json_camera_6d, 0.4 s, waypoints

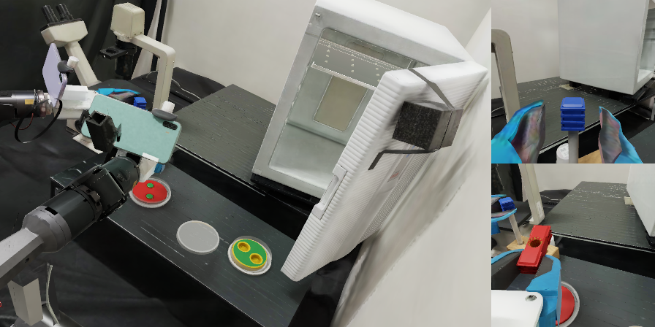R -197 -24 829, 7 -23 97, 93 36 1, 24. L -258 -142 950, 86 -9 51, 44 63 -64, 45. Camera 775, 29 -78 -56
{"right": {"position": [-0.197, -0.024, 0.829], "rotation": [0.350, -0.905, -0.241, 0.934, 0.357, 0.013], "gripper": 0.024}, "left": {"position": [-0.258, -0.142, 0.950], "rotation": [0.266, -0.774, -0.575, 0.445, 0.628, -0.639], "gripper": 0.045}}

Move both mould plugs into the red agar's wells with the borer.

{"right": {"position": [-0.203, -0.055, 0.864], "rotation": [0.350, -0.918, -0.190, 0.936, 0.353, 0.018], "gripper": 0.000}, "left": {"position": [-0.289, -0.143, 0.927], "rotation": [0.264, -0.773, -0.576, 0.445, 0.628, -0.639], "gripper": 0.045}}
